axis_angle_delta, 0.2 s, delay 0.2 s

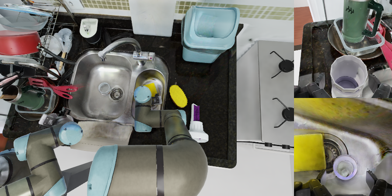R 481 -108 -96, 0 0 -100, -97 -26 0, 75. L 330 308 104, 17 67 -72, 97 -24 0, 82. Camera 303 -196 887, 23 9 -97, 13 -99 -6

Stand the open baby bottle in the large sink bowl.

right position: -0.1 -0.1 2.9; rotation: 0.22 -0.07 -0.97 0.4; gripper: 7.7
left position: 0.0 -0.3 1.7; rotation: -0.97 0.24 0.00 19.0; gripper: 8.2
